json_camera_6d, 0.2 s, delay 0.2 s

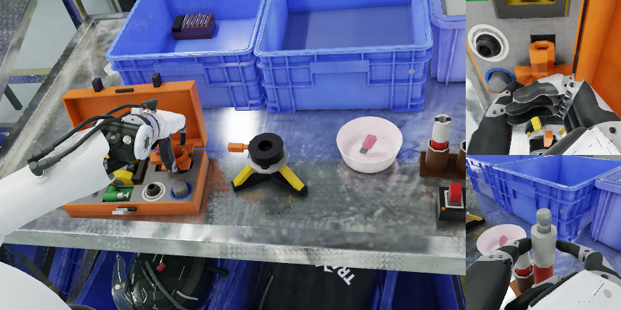R 386 -81 751, -48 -36 80, 82 -51 26, 23, tips 14 102 190, 12 156 200, -3 112 149, -21 118 147, -39 122 154. L -105 1 930, 49 61 62, 14 -76 64, 60, tips 73 94 183, 66 179 187, 66 116 142, 83 113 134, 100 129 128. Camera 721, -19 -66 -72
{"right": {"position": [0.386, -0.081, 0.751], "rotation": [-0.312, -0.778, -0.545, 0.818, -0.512, 0.261], "gripper": 0.023, "thumb": [0.014, 0.102, 0.190], "index": [0.012, 0.156, 0.200], "middle": [-0.003, 0.112, 0.149], "ring": [-0.021, 0.118, 0.147], "little": [-0.039, 0.122, 0.154]}, "left": {"position": [-0.105, 0.001, 0.930], "rotation": [-0.859, 0.226, 0.459, 0.141, -0.758, 0.637], "gripper": 0.060, "thumb": [0.073, 0.094, 0.183], "index": [0.066, 0.179, 0.187], "middle": [0.066, 0.116, 0.142], "ring": [0.083, 0.113, 0.134], "little": [0.100, 0.129, 0.128]}}

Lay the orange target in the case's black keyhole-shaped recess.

{"right": {"position": [0.391, -0.067, 0.763], "rotation": [-0.311, -0.782, -0.540, 0.819, -0.509, 0.265], "gripper": 0.000, "thumb": [0.014, 0.102, 0.190], "index": [0.012, 0.155, 0.200], "middle": [-0.003, 0.112, 0.149], "ring": [-0.021, 0.118, 0.147], "little": [-0.039, 0.122, 0.154]}, "left": {"position": [-0.102, 0.009, 0.940], "rotation": [-0.863, 0.223, 0.453, 0.144, -0.751, 0.644], "gripper": 0.014, "thumb": [0.073, 0.094, 0.183], "index": [0.066, 0.178, 0.187], "middle": [0.066, 0.116, 0.142], "ring": [0.083, 0.113, 0.134], "little": [0.100, 0.129, 0.128]}}
